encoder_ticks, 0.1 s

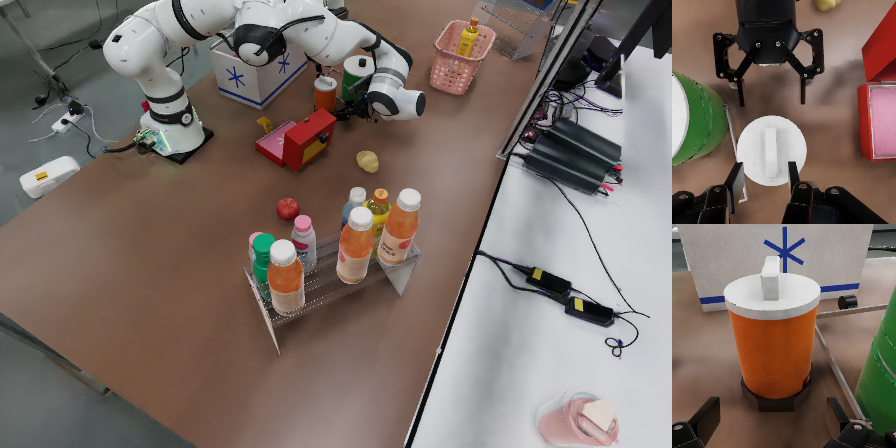R joints 14 62 19 -73 21 85 -144, 387 -137 47, -85 16 -50, 20 98 -1, 87. L joints -48 34 -25 -93 32 127 -74, 312 -120 181, 23 -4 -97, -20 -98 -1, 40. Camera 867 -1152 877, -24 54 -81, 88 47 5
2204,2758,2268,1216,2281,3011,409,87,1496,2431,1762,992,2412,3496,1207,40

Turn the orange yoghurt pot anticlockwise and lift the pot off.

2204,2758,2268,1216,2281,3011,409,87,1497,2439,1763,1004,2414,3498,1207,40
